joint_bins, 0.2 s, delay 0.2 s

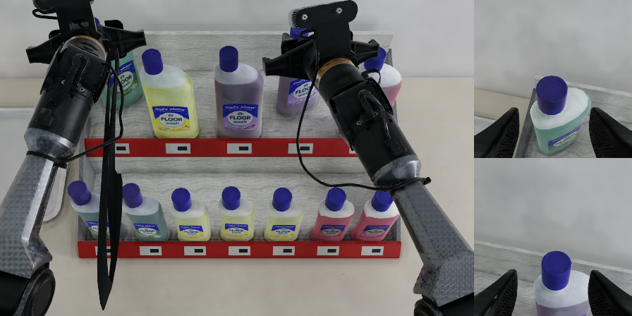R joints 22 109 -105 -18 27 22, 554 -116 340, 88 17 -44, 19 -98 1, 55. L joints -16 117 -122 27 53 -35, 569 217 330, 79 17 -59, 20 -98 -1, 55. Camera 5 -6 967, 48 0 -88, -1 -100 0

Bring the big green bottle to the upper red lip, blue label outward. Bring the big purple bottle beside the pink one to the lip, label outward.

128 128 128 128 128 128 144 128 128 129 128 128 128 144
